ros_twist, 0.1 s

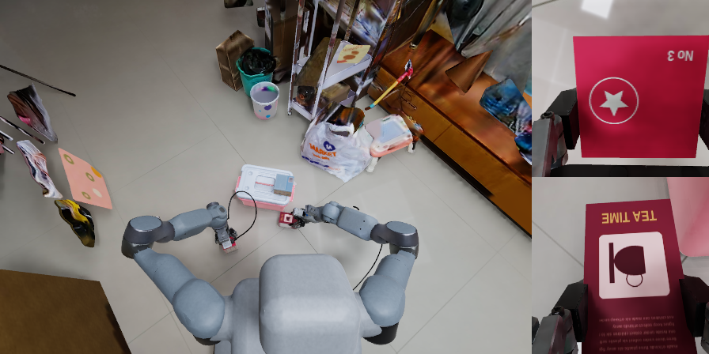R 436 -58 57, 12 62 -77, 98 -20 -1, 56. L 320 263 80, -17 -6 -98, -34 94 0, 67. Camera 32 57 1492, 42 0 -91, -2 -100 -1

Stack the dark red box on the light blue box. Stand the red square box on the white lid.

right_twist: {linear: {x: -0.093, y: -0.028, z: 0.226}, angular: {x: -0.01, y: -0.03, z: -0.01}}
right_gripper: {position: 0.049}
left_twist: {linear: {x: 0.079, y: -0.039, z: 0.227}, angular: {x: -0.01, y: 0.04, z: 0.37}}
left_gripper: {position: 0.060}
